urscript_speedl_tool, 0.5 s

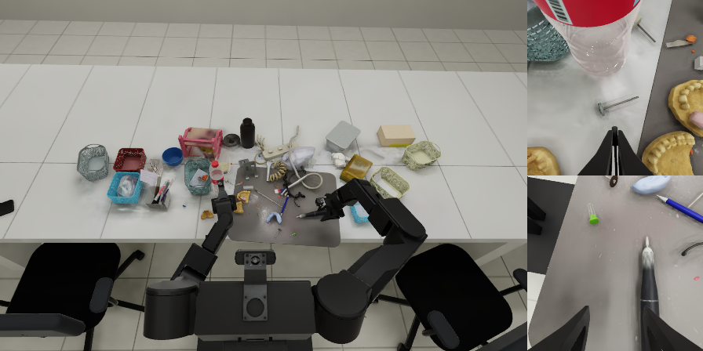R 280 1129 585, -50 86 -9, -19 0 98, 45. L -147 1169 664, -10 81 58, 98 -2 20, 5. Camera 1212, 2 82 57, 100 -3 0

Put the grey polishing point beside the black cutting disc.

speedl(in_tool([0.000, 0.000, 0.000, 0.00, 0.00, 0.00]), a=5) # right
rq_move(138) # right
speedl(in_tool([-0.023, 0.038, -0.031, -0.13, 0.00, 0.18]), a=5) # left
rq_move(253) # left
